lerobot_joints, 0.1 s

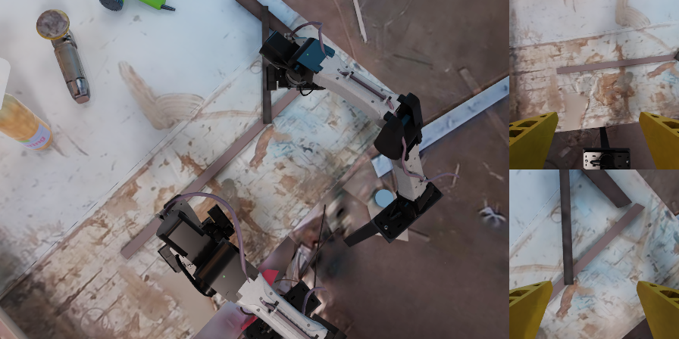R joints 12 120 118 -76 16 49, 447 -182 171, 24 -22 -95, -62 -78 3, 93. L joints 11 76 97 -83 6 10, 274 269 318, 49 0 -87, 0 -100 0, 91. Camera 93 246 1276, 20 -17 -97, -64 -77 0
{"right_j1.pos": 11.7, "right_j2.pos": 120.4, "right_j3.pos": 117.5, "right_j4.pos": -76.0, "right_j5.pos": 16.0, "right_j6.pos": 48.6, "right_grip.pos": 99, "left_j1.pos": 11.3, "left_j2.pos": 75.6, "left_j3.pos": 97.0, "left_j4.pos": -82.7, "left_j5.pos": 6.0, "left_j6.pos": 10.3, "left_grip.pos": 97}

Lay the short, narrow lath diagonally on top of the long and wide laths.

{"right_j1.pos": 11.9, "right_j2.pos": 117.3, "right_j3.pos": 116.5, "right_j4.pos": -76.9, "right_j5.pos": 16.3, "right_j6.pos": 49.2, "right_grip.pos": 100, "left_j1.pos": 11.3, "left_j2.pos": 75.6, "left_j3.pos": 97.0, "left_j4.pos": -82.7, "left_j5.pos": 6.0, "left_j6.pos": 10.3, "left_grip.pos": 98}
